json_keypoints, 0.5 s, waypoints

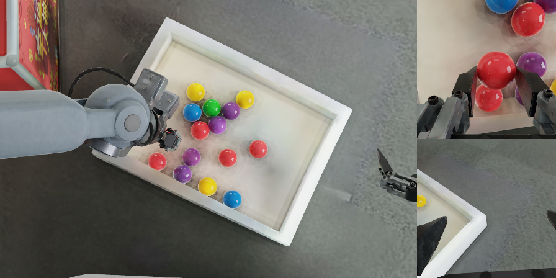R 310 -340 240, 79 21 -58, 27 -96 1, 101. L 329 84 81, 7 -18 -98, -42 -90 13, 38. Camera 122 -8 1188, 19 1 -98, 4 -100 0
{"right": {"points": [215.0, -365.5, 309.6, 293.3, -281.3, 240.0, 325.7, -398.3, 240.8]}, "left": {"points": [320.9, 105.1, 199.1, 317.3, 57.4, 85.3, 341.6, 109.7, 77.5]}}

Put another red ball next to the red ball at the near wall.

{"left": {"points": [317.0, 108.7, 173.3, 314.3, 64.1, 58.9, 336.1, 111.5, 52.0]}}
